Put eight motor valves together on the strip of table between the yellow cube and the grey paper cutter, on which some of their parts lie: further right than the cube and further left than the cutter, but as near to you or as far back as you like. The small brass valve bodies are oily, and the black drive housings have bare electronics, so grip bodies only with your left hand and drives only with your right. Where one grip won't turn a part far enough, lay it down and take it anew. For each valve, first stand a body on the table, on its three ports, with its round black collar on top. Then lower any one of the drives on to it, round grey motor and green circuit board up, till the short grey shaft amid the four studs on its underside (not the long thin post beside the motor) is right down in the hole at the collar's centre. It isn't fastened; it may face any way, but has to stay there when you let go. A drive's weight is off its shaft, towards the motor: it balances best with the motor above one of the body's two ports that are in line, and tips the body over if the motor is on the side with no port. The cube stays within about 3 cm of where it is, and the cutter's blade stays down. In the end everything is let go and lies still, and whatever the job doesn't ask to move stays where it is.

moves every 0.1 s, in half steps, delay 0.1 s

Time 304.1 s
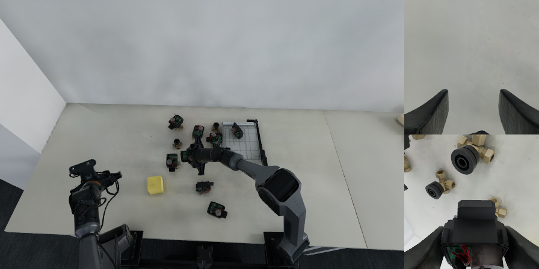C557 R487717367446576535509547412051 L407691335474576559592502538046

R480508487454520508490
R487508487453522505490
R493510486453522502490
R504514493455522499490
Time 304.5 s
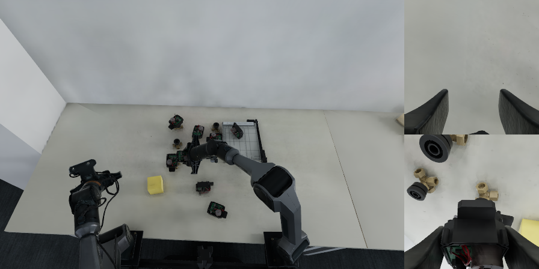C557 R483717365444580522497525403051 L407691335474576559592502538046

R516516501456524497490
R524516511469518496490
R527516513482510495490
R524516514491504496490
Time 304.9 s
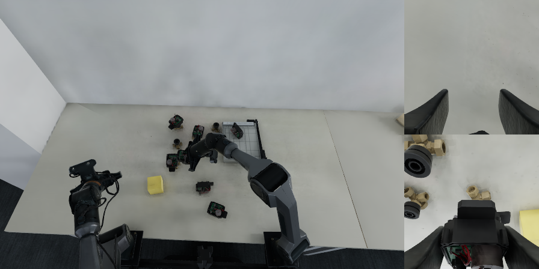C557 R484718366446583513485505401051 L407691335474576559592502538046

R521514512493500496490
R519512511
R518512510
R516510506
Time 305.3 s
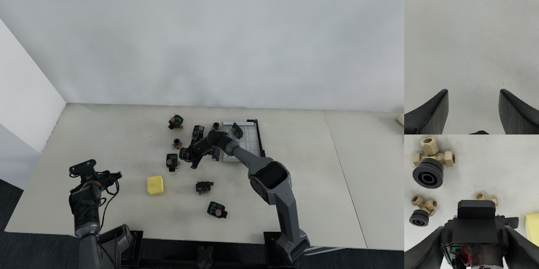C557 R486719369447584512483504401051 L407691335474576559592502538046

R514510505
R511510505
R509508504
R507508500
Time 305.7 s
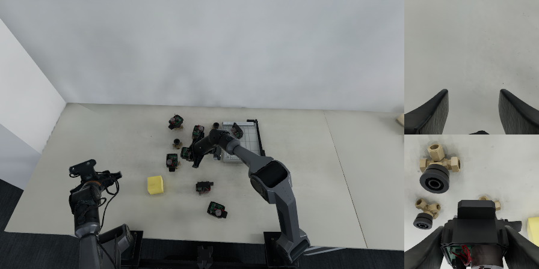C557 R488719370447584512484504401051 L407691335474576559592502538046

R507506497
R507506497
R505506496
R504506498
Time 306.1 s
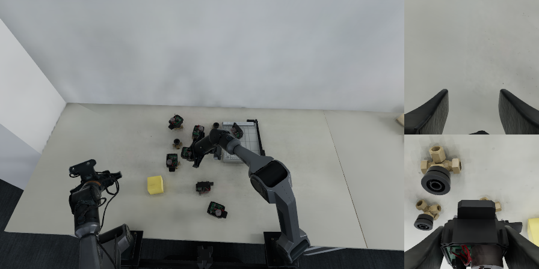C557 R488719370447584512484504401051 L407691335474576559592502538046

R503504499
hold
hold
hold
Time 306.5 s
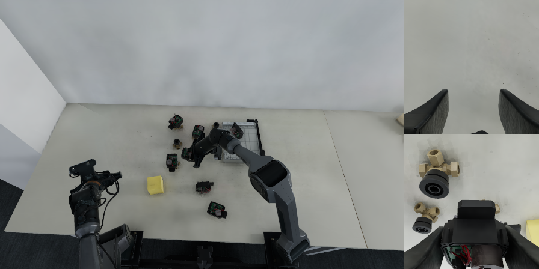C557 R488720370448585511484503401051 L407691335474576559592502538046

hold
R512506515498506499490
R520508528495510497490
R526510532493512496490
R520508523495508497490
R516512516497506498490
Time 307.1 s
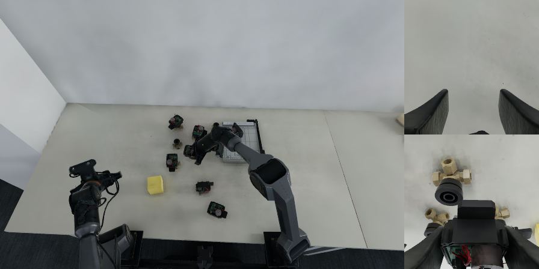C557 R491721374449586511481501402051 L407691335474576559592502538046

R511514512497506498490
R509514511496506499490
R509512508
R507512507
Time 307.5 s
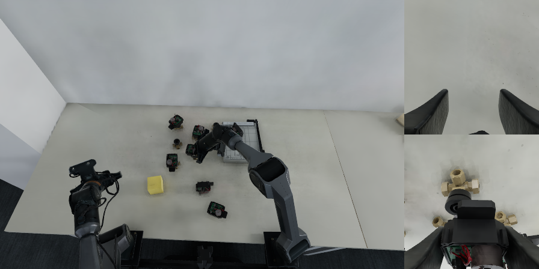C557 R493723376450586511479500402051 L407691335474576559592502538046

R504514505
R502512504
R501510503
R499508502
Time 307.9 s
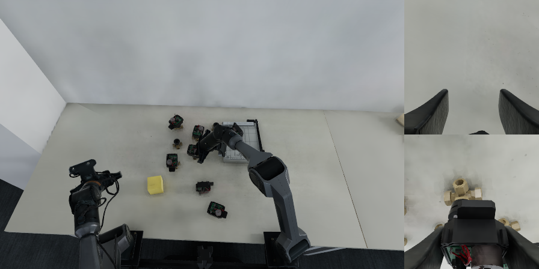C557 R495725377451587510478499402051 L407691335474576559592502538046

R500506500
hold
hold
hold
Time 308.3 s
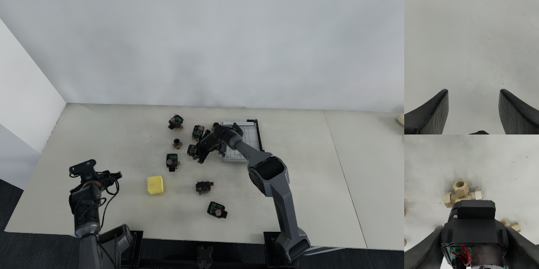C557 R495726377451587510479499402051 L407691335474576559592502538046

hold
R499506502
R501508503
R501506503
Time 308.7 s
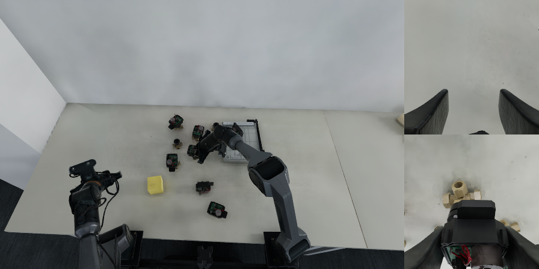C557 R495726376451586510478498402051 L407691335474576559592502538046

R502504501
hold
hold
hold
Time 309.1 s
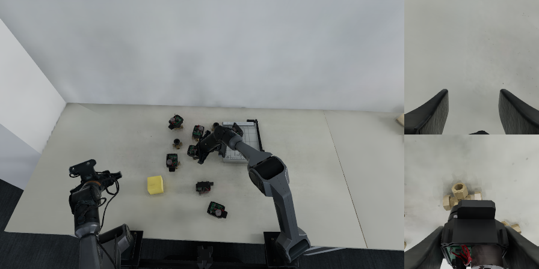C557 R495727377451586510478498403051 L407691335474576559592502538046

hold
R501500503
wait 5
R500502500
R500506500
R500508500
R501512498498502499490
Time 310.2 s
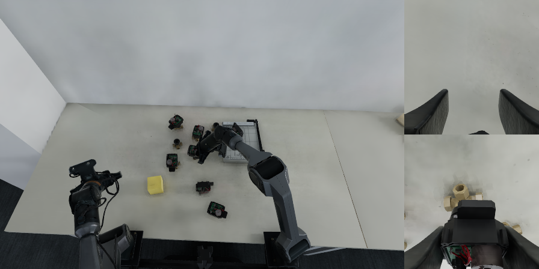C557 R495727377451586510478499403051 L407691335474576559592502538046

R502514497
R502514497
R502510497
R502506497
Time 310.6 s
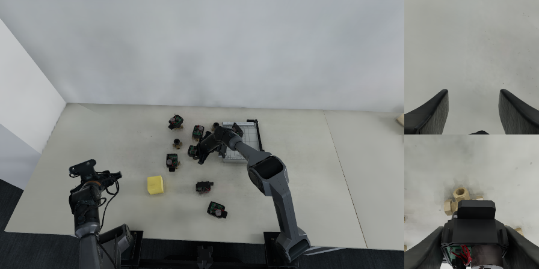C557 R495729377451586510477498403051 L407691335474576559592502538046

R501504496
R501504496
R502504497
R502504497
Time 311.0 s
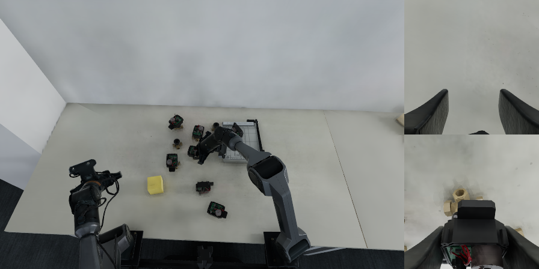C557 R495729377451586510477498403051 L407691335474576559592502538046

R502504497
R500500500
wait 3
R500500500500500500516
R500500500500500500516
R500500500500500500511
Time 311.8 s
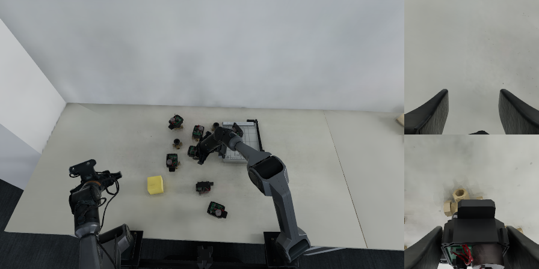C557 R495729377451586510476498403060 L407691335474576559592502538046

hold
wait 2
R508468496
R518436491500498500500
R528412459500490500500
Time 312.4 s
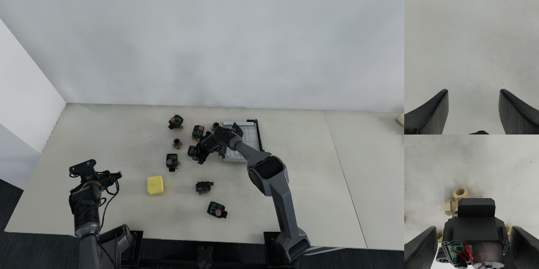C557 R495728377451586511476498403066 L407691335474576559592502538046

R536402428500482500500
R534426410498480499500
R529454406498478499500
R525470409497478498500
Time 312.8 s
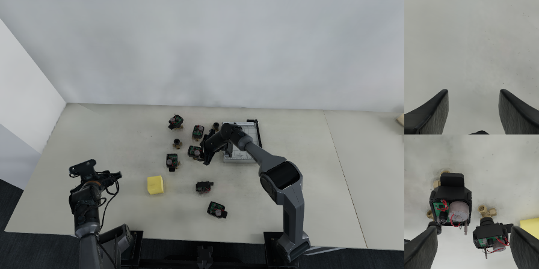C557 R500713367450586508483499401066 L407691335474576559592502538046

R516482434498482499500
R514482432497482501500
R514482425499482502500
R513482420497480501500
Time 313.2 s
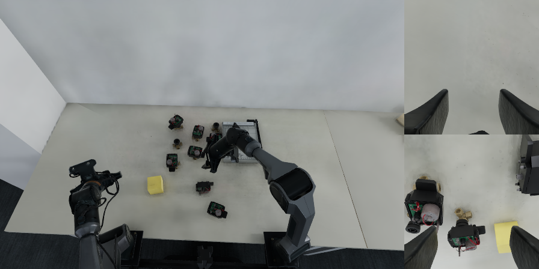C557 R505710357451587503492499400066 L407691335474576559592502538046

R509484429498482503500
R505496443498486503500
R501508452498488503500
R498514460499490502500
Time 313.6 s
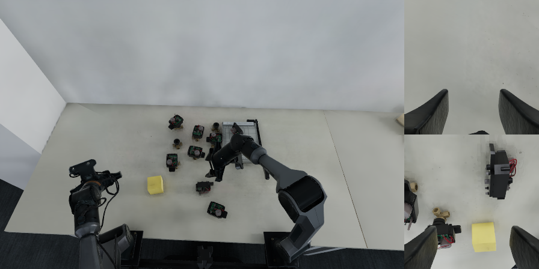C557 R507708347451587498500498400066 L407691335474576559592502538046

R497512469499492502500
R497508476
R495506482
R495506482502496504500
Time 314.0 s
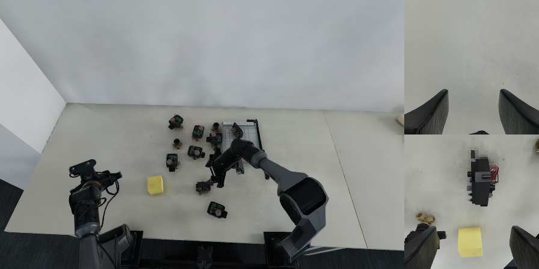C557 R508711341451587494504495400066 L407691335474576559592502538046

R494506484502496504500
R494506484
R493502488
R496498492
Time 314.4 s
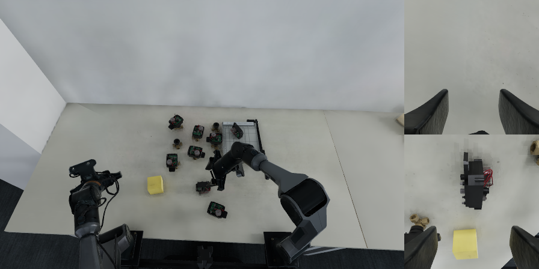C557 R508712339451587493505495400066 L407691335474576559592502538046

R495496497
R495496497
R495496497
R495496497
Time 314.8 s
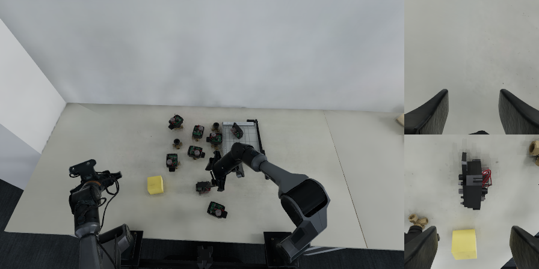C557 R508712339451587493505496400066 L407691335474576559592502538046

R497498498
hold
hold
hold
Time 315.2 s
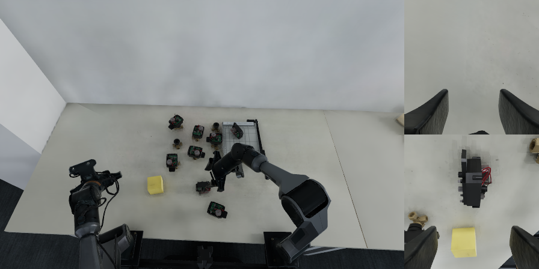C557 R507712338450586494506496400066 L407691335474576559592502538046

R488528499
R478554500
R472578498500498500500
R472590498
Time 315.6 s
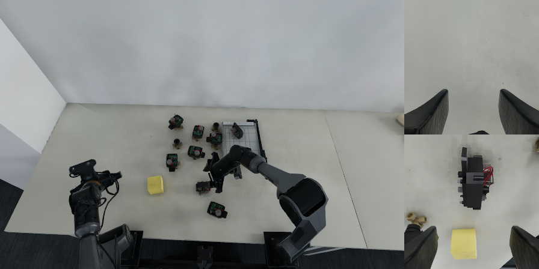C557 R506714338449586495506498400066 L407691335474576559592502538046

R479574498
R484560499
R488552499
R491544499
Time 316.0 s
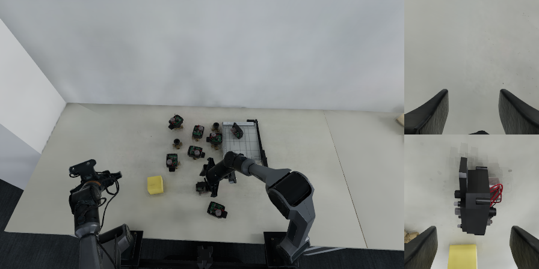C557 R502727338449586495506498400066 L407691335474576559592502538046

R494536498
R498524499499500497488
R501516498499500497488
R502512497497500498494
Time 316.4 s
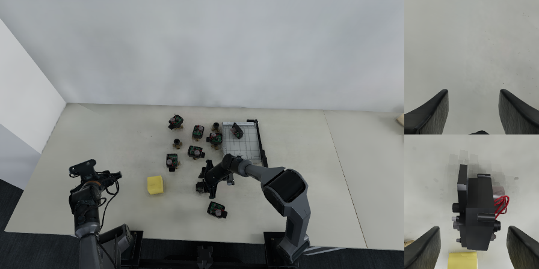C557 R500731338449586496506499400060 L407691335474576559592502538046

R502510497
R502510497
R502510497
R502508497
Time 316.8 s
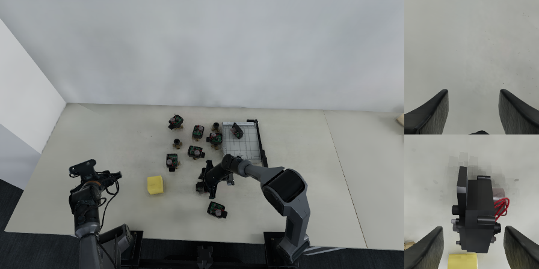C557 R500732338450586496506499400055 L407691335474576559592502538046

hold
R500500500500500500474
R500500500500500500474
R500500500500500500487
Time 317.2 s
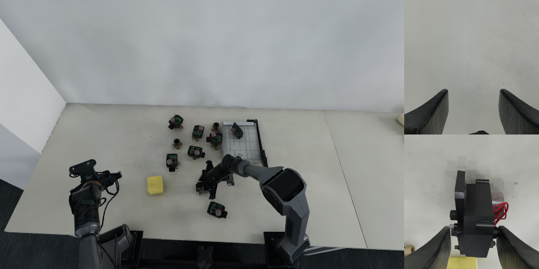C557 R501733338450587495506498400040 L407691335474576559592502538046

R500498500500500500489
R500498500500500500489
R500500500500500500489
R498472499
R496444499500502500490
R482438512501516498490
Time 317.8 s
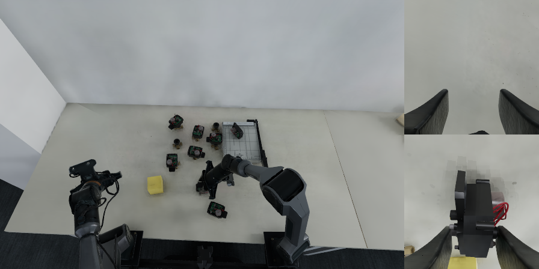C557 R501732338451587494505497400040 L407691335474576559592502538046

R468442529506530499490
R457460539506540502490
R457472543507542504490
R467478538508532506490
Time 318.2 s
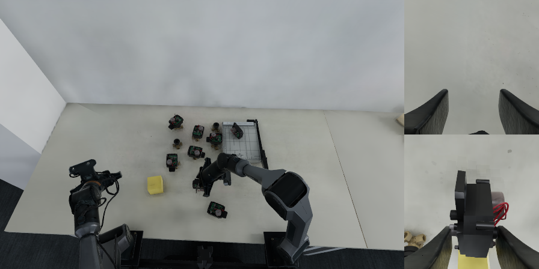C557 R496726339452588500491495400040 L407691335474576559592502538046

R479496532507522504490
R487512523505516503490
R489518519505512503490
R489514517505512503490
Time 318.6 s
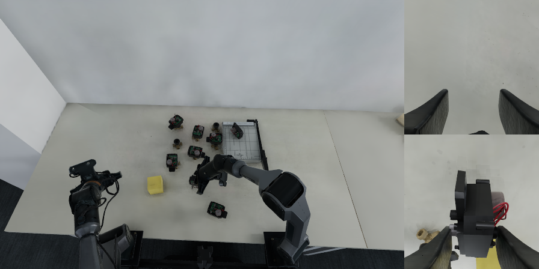C557 R493726343452587507480497402040 L407691335474576559592502538046

R491512513502510504490
R492512512502510504490
R494512513501510503490
R495512511503508502490
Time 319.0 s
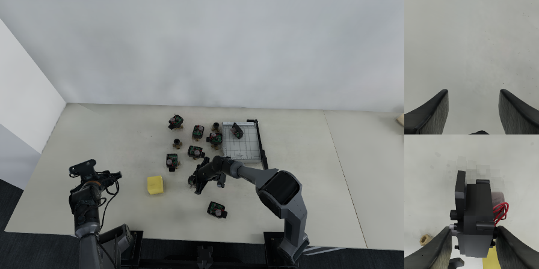C557 R492730344451587509475496403040 L407691335474576559592502538046

R495508511503508502490
R496502509503506502490
R497498508
R497496508
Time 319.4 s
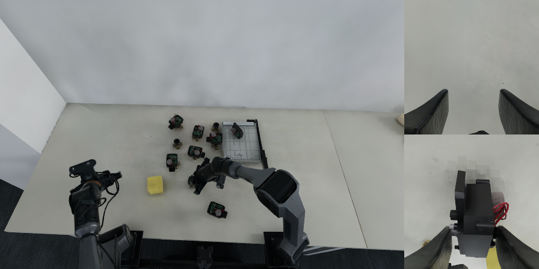C557 R492732344452587510472495404040 L407691335474576559592502538046

R497496508
R496496507
R497496505
R498496503
